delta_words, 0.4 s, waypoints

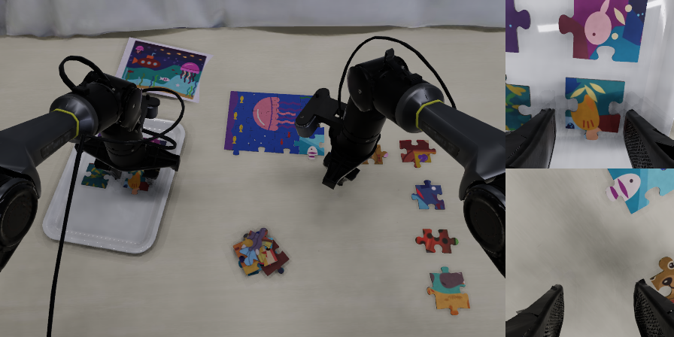R 155 694 374, -1 100 -1, 55 1 83, 48. L -204 722 374, -9 100 1, 98 9 -16, 52. Camera 754, 0 88 47, 100 0 0

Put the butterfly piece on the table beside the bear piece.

R left 85 down 2 near 71 cw 47 tipleft 1 close 1 L right 1 up 26 away 2 tipaway 1 close 1
